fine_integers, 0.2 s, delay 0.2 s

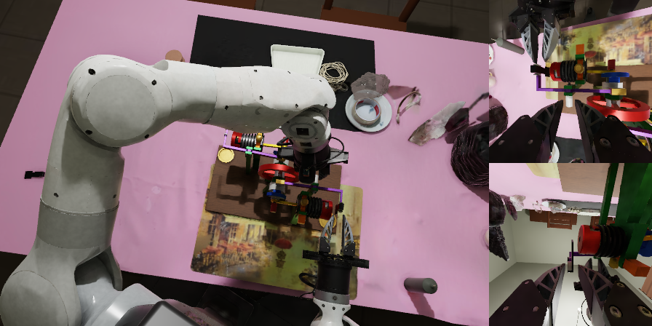R 372 -126 189, 92 38 7, -37 92 -7, 20. L 434 -25 213, -6 -29 -95, -35 90 -25, 19. Camera 152 -5 960, 28 17 -95, 53 -85 0
37193,-12646,18889,-3466,14662,2542,2047,43384,-2549,21313,5256,-29532,4236,1936

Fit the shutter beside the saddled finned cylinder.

36969,-12854,18758,-3401,14714,2514,1964,43443,-2490,21556,5272,-29540,4246,1874
